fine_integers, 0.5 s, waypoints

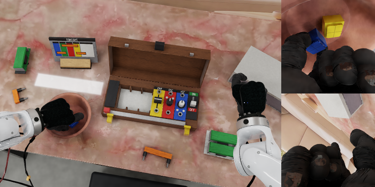R 467 -288 186, 54 3 -84, -84 -4 -55, 36, tips 7 -122 200, 5 -172 199, 8 -122 129, 21 -120 123, 31 -118 111. L 321 256 35, -10 -25 -96, 87 -50 4, 28, tips -8 121 189, -9 166 191, -1 122 126, 9 123 120, 18 125 101. Camera 85 -24 957, 38 6 -93, 15 -99 0
46655,-28819,18575,-19349,18364,-5387,3574,734,-12177,20040,523,-17150,19943,825,-12166,12939,2131,-12026,12325,3148,-11772,11102,32075,25638,3546,25616,14743,-3262,2835,-813,12137,18897,-882,16573,19126,-87,12200,12562,877,12304,11985,1781,12483,10053

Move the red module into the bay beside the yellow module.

44976,-17929,15209,-20860,20385,-2933,3805,805,-12162,20039,562,-17081,19915,824,-12166,12939,2120,-12027,12310,3147,-11772,11101,31999,25144,3915,25680,14786,-3205,4314,-1341,11616,19090,-1252,17173,19376,-89,12201,12560,876,12305,11983,1777,12485,10047
